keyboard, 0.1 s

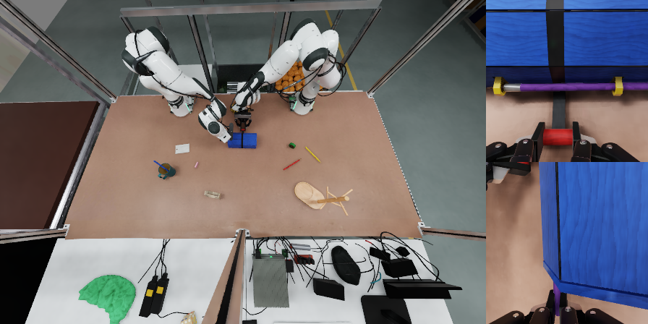R -182 1012 605, 1 90 43, -4 43 -90, 8. L -23 1023 650, -4 86 -51, -100 -1 6, 32. Camera 1039, -2 94 33, 100 2 0

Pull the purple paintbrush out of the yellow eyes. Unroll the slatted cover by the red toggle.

R> a13 x8 L> x32
